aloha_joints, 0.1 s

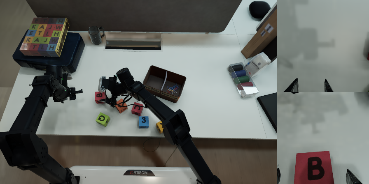R joints 40 151 130 -21 -42 -31, 424 201 72, -1 87 -49, 100 0 -2, 75. L joints 8 103 84 -58 0 -1, 383 356 105, 18 3 -98, 16 -99 0, 28. Camera 55 -1 895, 42 2 -91, 3 -100 0
[0.134, 1.794, 1.474, -1.014, -0.002, -0.018, 0.31, 0.701, 2.630, 2.273, -0.366, -0.726, -0.546, 0.86]

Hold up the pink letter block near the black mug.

[0.134, 1.794, 1.474, -1.014, -0.002, -0.018, 0.32, 0.712, 2.700, 2.352, -0.378, -0.723, -0.543, 0.86]
